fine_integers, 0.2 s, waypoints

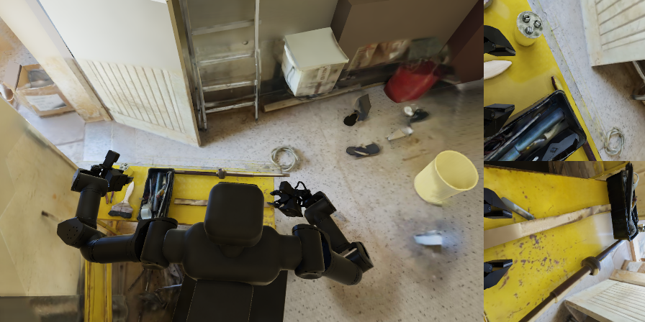R 358 -162 100, 21 75 -63, 96 -27 0, 50. L 421 592 153, 48 -26 -84, -48 -88 -1, 60. Camera -172 -31 1370, 51 2 -86, 6 -100 1
35844,-16236,9973,-19442,-14827,-9320,4954,42078,59186,15258,27959,-7226,8378,6041

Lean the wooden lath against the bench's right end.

36532,-14993,6934,-17581,-16518,-8286,4891,42957,58230,15927,27765,-8101,8153,6064
